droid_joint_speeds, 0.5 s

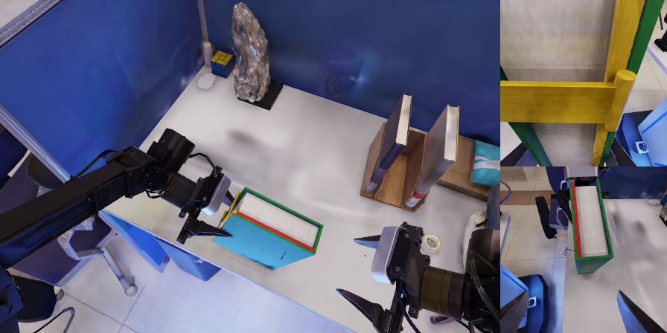R joints -10 90 85 -75 -58 -81, 324 -202 240, 20 83 -51, 97 -23 0, 86. L joints -17 118 97 -44 58 66, 386 15 144, -11 -89 -45, -99 13 -1, 56. Camera 166 -77 747, 50 13 -86, 24 -97 0

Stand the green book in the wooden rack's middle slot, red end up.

[0.00, 0.00, 0.00, 0.00, 0.00, 0.00, 0.02, 0.00, 0.03, 0.03, -0.05, 0.02, 0.03, 0.81]
